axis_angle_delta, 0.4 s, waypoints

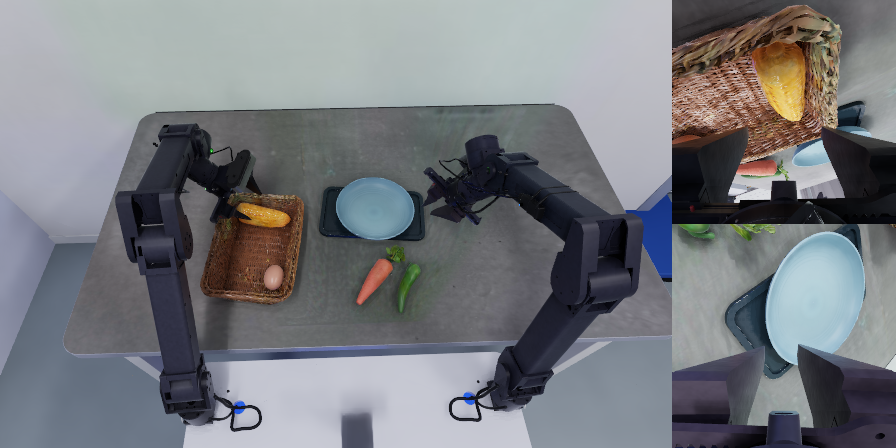R 391 -194 123, 30 47 -83, 46 70 55, 26. L 431 220 100, -2 -59 -81, 91 -34 23, 64. Camera -163 44 877, 56 -2 -83, -4 -100 0

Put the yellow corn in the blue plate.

right position: 0.0 0.0 0.0; rotation: -0.50 0.78 -0.37 0.1
left position: 1.0 -1.1 -5.5; rotation: -0.07 0.04 1.00 4.8; gripper: 6.5
